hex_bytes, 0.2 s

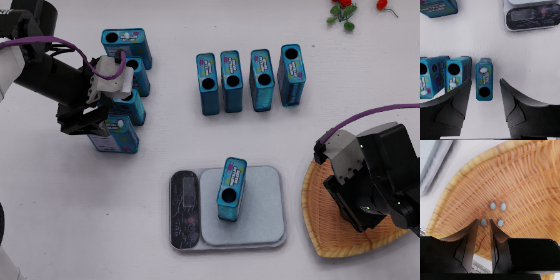R 202 814 212, -32 90 30, 75 5 65, 20. L -203 723 351, 63 77 -5, -6 -1 -100, 53. Camera 855, -4 92 39, 100 4 0

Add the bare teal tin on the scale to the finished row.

8667F67607F281580DC32800800800800800800680
